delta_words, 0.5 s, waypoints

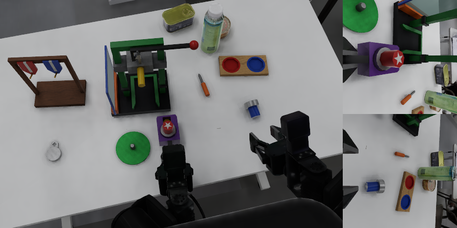R 227 784 278, -25 64 72, 94 0 33, 49. L 0 852 250, -10 58 81, 99 -1 12, 12. Camera 900, 0 92 39, 100 0 0

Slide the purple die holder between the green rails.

R right 0 tipaway 0 open 1 L left 44 up 3 away 19 tipleft 1 close 12
